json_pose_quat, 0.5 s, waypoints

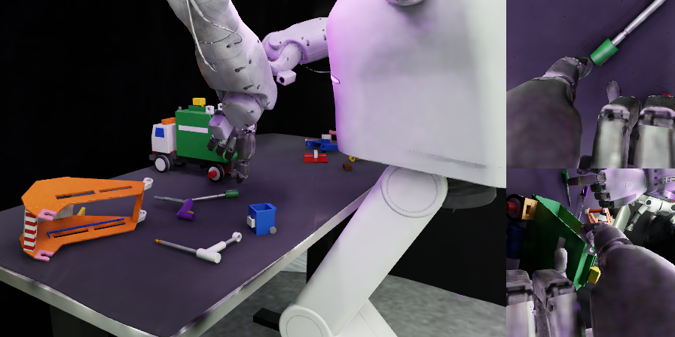R 484 -113 183, -49 68 -54, -81 -15 56, 26, tips -39 -77 199, -35 -110 197, -18 -75 99, 1 -78 91, 19 -87 80. L 366 111 47, 14 17 -98, 79 -61 0, 29, tips -44 77 197, -42 113 197, -17 75 101, 3 76 93, 21 82 84. Camera -227 922 338, 54 -80 -26, -83 -56 0
{"right": {"position": [0.484, -0.113, 0.183], "rotation": [0.052, -0.588, 0.650, 0.478], "gripper": 0.026, "thumb": [-0.039, -0.077, 0.199], "index": [-0.035, -0.110, 0.197], "middle": [-0.018, -0.075, 0.099], "ring": [0.001, -0.078, 0.091], "little": [0.019, -0.087, 0.080]}, "left": {"position": [0.366, 0.111, 0.047], "rotation": [0.047, -0.892, -0.438, -0.099], "gripper": 0.029, "thumb": [-0.044, 0.077, 0.197], "index": [-0.042, 0.113, 0.197], "middle": [-0.017, 0.075, 0.101], "ring": [0.003, 0.076, 0.093], "little": [0.021, 0.082, 0.084]}}

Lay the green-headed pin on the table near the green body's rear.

{"right": {"position": [0.484, -0.113, 0.182], "rotation": [0.051, -0.588, 0.650, 0.478], "gripper": 0.028, "thumb": [-0.039, -0.078, 0.198], "index": [-0.035, -0.109, 0.197]}, "left": {"position": [0.370, 0.118, 0.010], "rotation": [0.048, -0.892, -0.438, -0.099], "gripper": 0.031}}
